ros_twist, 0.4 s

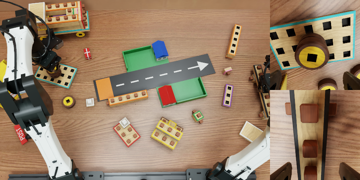R 330 -494 55, 3 -1 -100, 5 -100 1, 59. L 429 366 97, -2 0 -100, -50 -86 1, 75. Camera 31 40 899, 34 -1 -94, -2 -100 0

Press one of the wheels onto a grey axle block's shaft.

right_twist: {linear: {x: 0.000, y: 0.000, z: -0.026}, angular: {x: -0.01, y: -0.01, z: -0.01}}
right_gripper: {position: 0.058}
left_twist: {linear: {x: 0.001, y: 0.000, z: 0.000}, angular: {x: 0.00, y: 0.00, z: 0.00}}
left_gripper: {position: 0.075}
